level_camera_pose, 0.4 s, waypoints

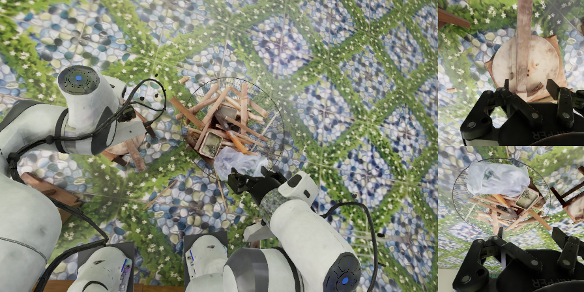R 232 543 20, -2 88 47, -100 1 -5, 88. L -170 750 181, 0 100 0, -89 0 -46, 71. Camera 1112, 26 95 15, 97 -26 0
R558636255498588547400501495088 L457687295500600500411500454071

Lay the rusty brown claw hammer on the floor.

R549640268490590543403501476088 L458704295500600500411500455065
